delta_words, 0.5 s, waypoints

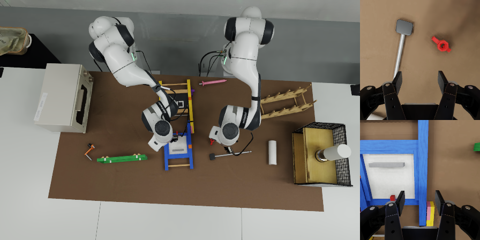R -85 1376 258, 0 100 0, -100 0 -6, 55. L 242 1345 241, 7 100 2, -39 1 92, 65. Camera 1449, 0 96 27, 100 0 0

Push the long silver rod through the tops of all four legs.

R left 1 up 1 away 1 tipaway 0 open 1 L left 41 down 31 near 47 cw 10 close 1
